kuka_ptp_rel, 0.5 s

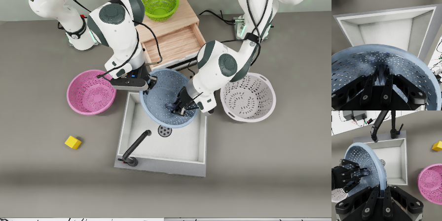R joints 58 12 -18 -105 3 128 49, 494 -84 299, 16 12 -98, -13 -98 -14, 12. L joints -43 25 6 -102 -35 141 -90, 539 36 212, 5 -44 -89, 97 -19 15, 34. Camera 843 23 1026, -34 -3 -94, 1 100 -4

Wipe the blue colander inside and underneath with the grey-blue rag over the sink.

R: PTP_REL {A1 -0.01, A2 -0.11, A3 0.01, A4 -0.01, A5 -0.03, A6 -0.05, A7 0.01}
R: GRIP(0.0)
L: PTP_REL {A1 -1.56, A2 -0.87, A3 1.72, A4 7.58, A5 4.79, A6 -7.41, A7 -6.65}
L: GRIP(0.0)
